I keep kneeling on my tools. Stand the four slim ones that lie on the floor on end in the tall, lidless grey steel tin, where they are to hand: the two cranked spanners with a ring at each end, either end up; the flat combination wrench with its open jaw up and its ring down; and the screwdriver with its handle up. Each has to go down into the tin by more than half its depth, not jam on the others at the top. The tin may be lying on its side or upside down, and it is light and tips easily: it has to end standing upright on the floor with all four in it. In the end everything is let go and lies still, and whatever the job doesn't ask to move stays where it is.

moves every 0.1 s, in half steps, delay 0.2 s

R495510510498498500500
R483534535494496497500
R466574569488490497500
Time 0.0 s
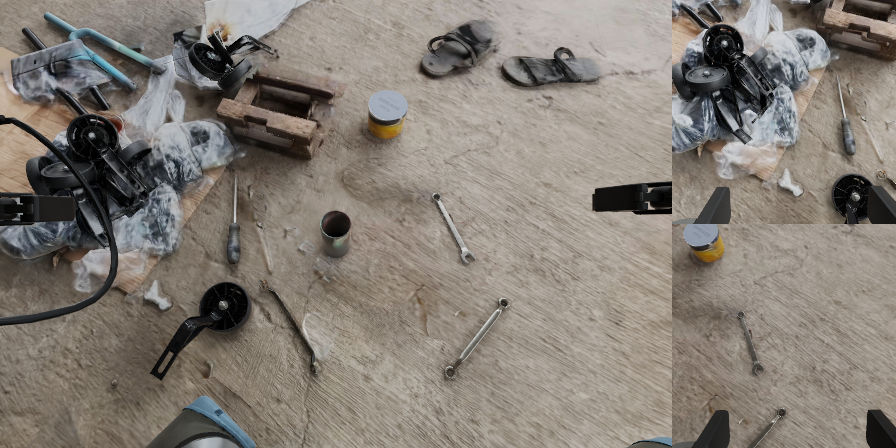C564 R592623318499590544600501500088 L406620315497588548600502501087

R449618598482484494500
R438660611476480494500
R434696611472478494500
R436722597470476493500
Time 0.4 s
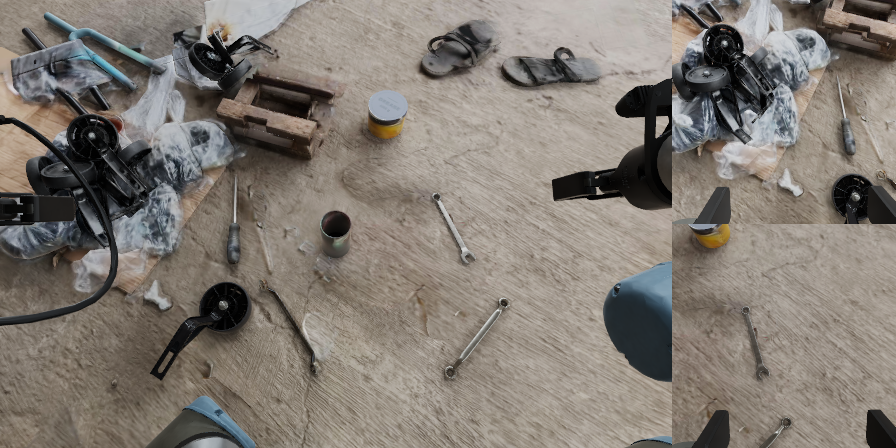C564 R586638331499593537600499507088 L406620315497588548600502501087

R441736575470476495500
R449736552472478496500
R459722529474480496500
R469694509478482496500
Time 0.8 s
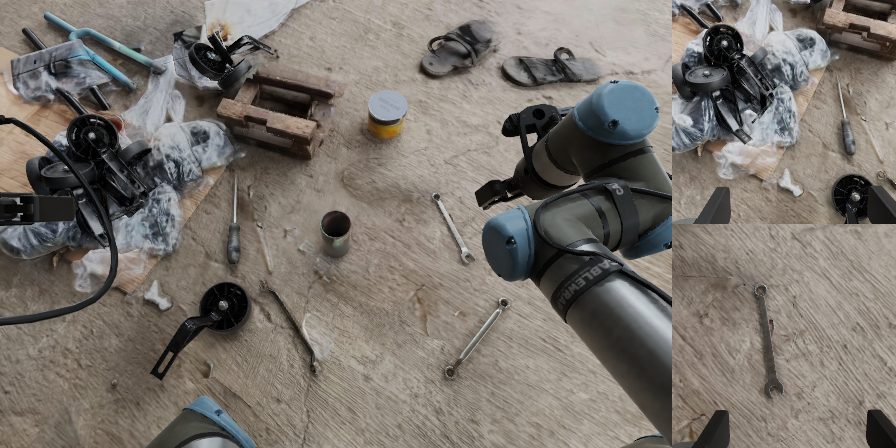C564 R575678347498598519598498522088 L406620315497588548600502501087

R478650496482486498500
R487596493490490501500
R494542496496496500500
R498512498
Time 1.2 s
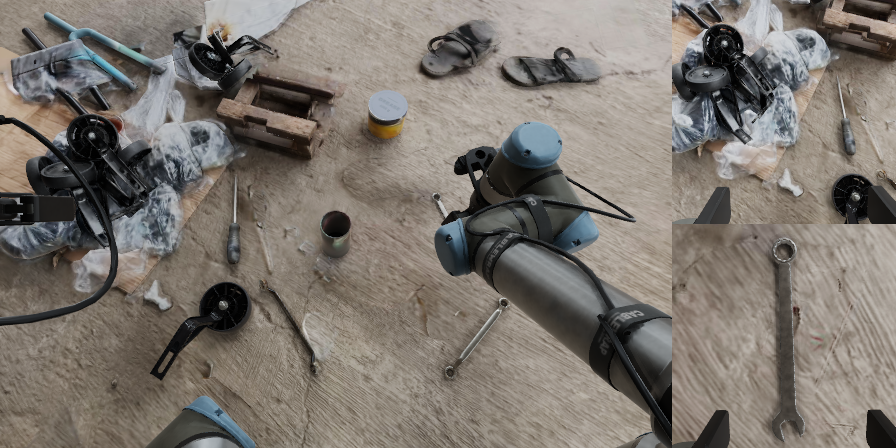C564 R569713349498600505595500533088 L406620315497588548600502501087

hold
hold
hold
hold
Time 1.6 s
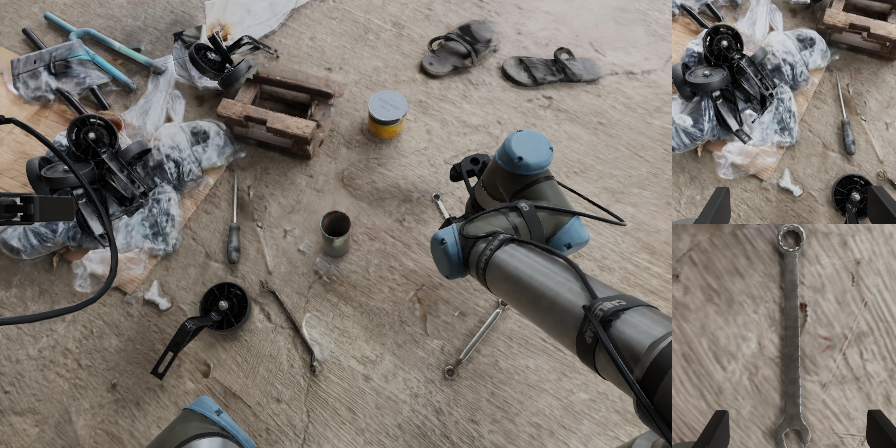C564 R569714349499600505594500533088 L406620315497588548600502501087

R500508500500500502460
R500514500500500502460
R498518500500500500460
R500516500500500500463
R500516500500500500478
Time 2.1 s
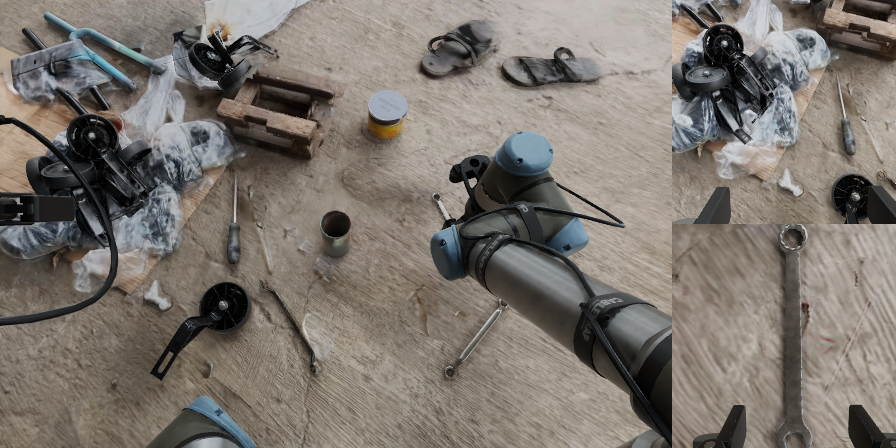C564 R569716349498600505594500533061 L406620315497588548600502501087

R500514500500498500487
R500514500
R500512500
R500512500
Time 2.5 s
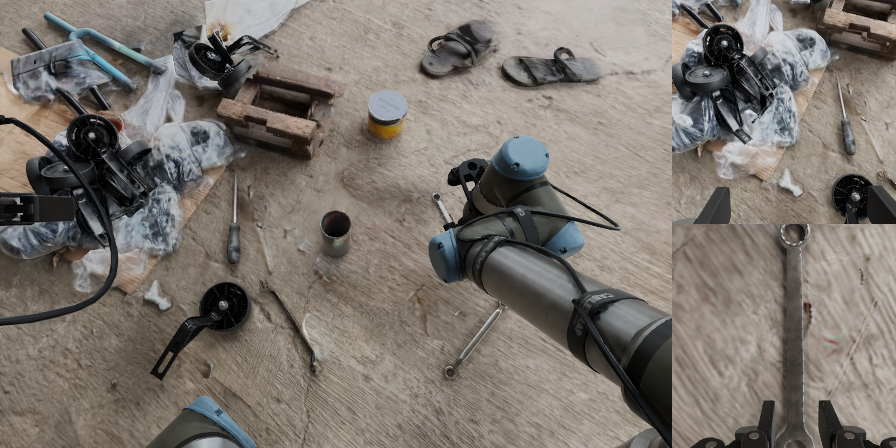C564 R569718349498600505594500534032 L406620315497588548600502501087

R500510500
R500508500
R498508498
R498506498
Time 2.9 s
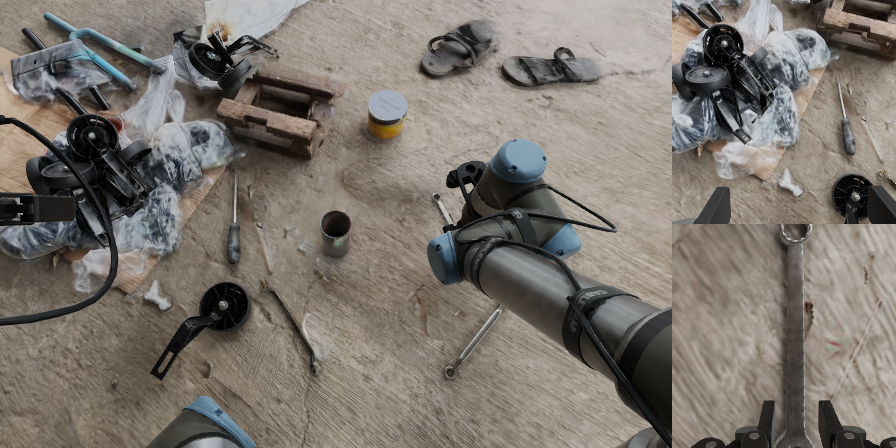C564 R569720349498600505594500534032 L406620315497588548600502501087

R500506500
R500506500
R500506500
R500506500
